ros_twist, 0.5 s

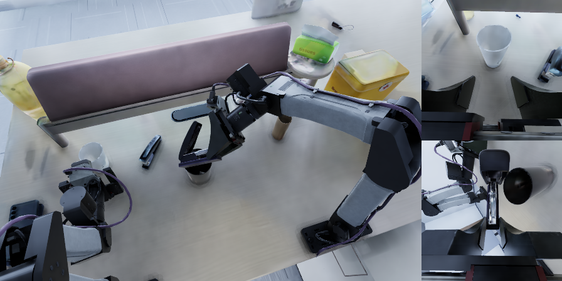R 261 -12 192, -10 83 -55, 14 -54 -83, 31. L 351 338 48, 95 7 -31, 8 -100 0, 87. Camera -24 80 747, 50 -15 -85, -29 -96 0

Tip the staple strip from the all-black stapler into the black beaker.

right_twist: {linear: {x: 0.026, y: -0.030, z: 0.065}, angular: {x: -0.19, y: -0.30, z: -0.18}}
right_gripper: {position: 0.000}
left_twist: {linear: {x: 0.078, y: 0.005, z: 0.000}, angular: {x: 0.00, y: 0.00, z: 0.00}}
left_gripper: {position: 0.087}
